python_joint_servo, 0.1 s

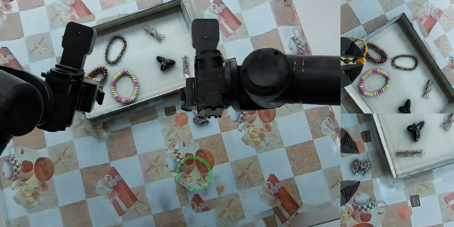R joints -65 -33 93 -97 -147 9 -73, 399 -78 68, 6 -2 -100, -22 -98 0, 45. L joints -55 39 -63 -91 89 66 33, 493 140 86, 32 -18 -93, -52 -85 -2, 10. Camera 196 48 1018, 21 -5 -98, -26 -97 0
right.servo_j([-1.130, -0.578, 1.617, -1.690, -2.560, 0.153, -1.269])
right.gripper.move(0.045)
left.servo_j([-0.957, 0.689, -1.103, -1.587, 1.549, 1.144, 0.568])
left.gripper.move(0.010)

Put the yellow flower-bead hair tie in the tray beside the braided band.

right.servo_j([-1.140, -0.578, 1.626, -1.687, -2.554, 0.193, -1.258])
right.gripper.move(0.044)
left.servo_j([-0.985, 0.613, -1.100, -1.455, 1.510, 1.102, 0.545])
left.gripper.move(0.000)
